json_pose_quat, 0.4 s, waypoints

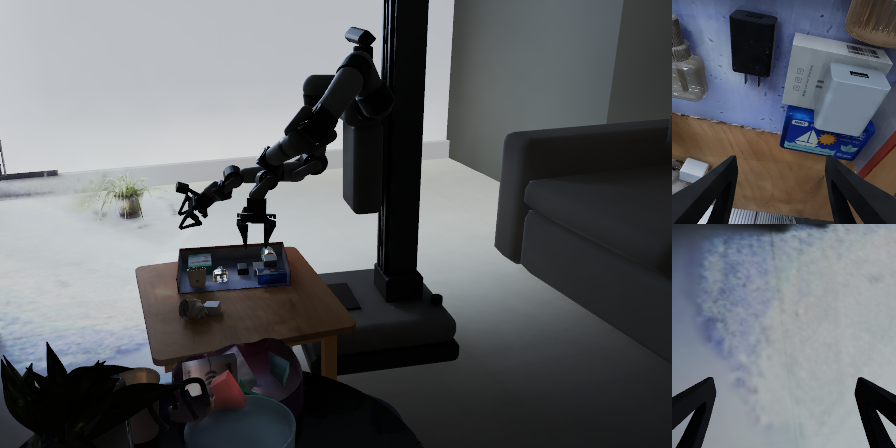R 600 -281 37, 76 -14 -64, 0 -98 22, 89. L 392 174 102, 9 28 -95, -99 -11 -13, 56. Base. Camera 571 1973 820, -21 -91 -34, -97 23 0
{"right": {"position": [0.600, -0.281, 0.037], "rotation": [0.099, 0.904, 0.046, 0.414], "gripper": 0.089}, "left": {"position": [0.392, 0.174, 0.102], "rotation": [0.139, -0.742, 0.654, 0.059], "gripper": 0.056}, "base": [0.000, 0.000, 0.000]}

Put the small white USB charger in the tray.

{"right": {"position": [0.599, -0.281, 0.037]}, "left": {"position": [0.445, 0.256, 0.099], "rotation": [0.090, -0.882, 0.459, -0.058], "gripper": 0.049}}
